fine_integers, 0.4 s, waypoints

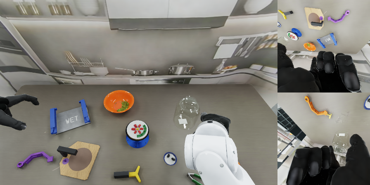R 411 -269 202, 14 7 -99, -71 71 -5, 68, tips -39 -115 180, -42 -201 180, -13 -137 112, 1 -131 102, 13 -132 90. L 370 332 311, -4 -62 -78, 93 27 -27, 94, tips -39 102 184, -38 216 180, 2 139 117, 13 138 106, 27 128 86. Camera 118 -33 696, 71 2 -70, 2 -100 -1
41073,-26882,20154,-11461,27559,201,6756,-3856,-11541,17969,-4214,-20121,17976,-1305,-13669,11221,147,-13093,10235,1281,-13204,9022,37048,33188,31065,15135,22138,-8126,9400,-3900,10198,18383,-3784,21575,18003,213,13922,11709,1309,13788,10650,2675,12834,8643

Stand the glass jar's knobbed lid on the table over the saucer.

48071,-26733,20154,-9726,27381,668,8115,-4435,-11049,17939,-4960,-20822,17816,-1305,-13669,11221,149,-13092,10238,1280,-13204,9022,37039,33133,31070,15125,22129,-8136,9400,-3897,10192,18383,-3784,21575,18003,214,13922,11710,1312,13787,10654,2676,12834,8643
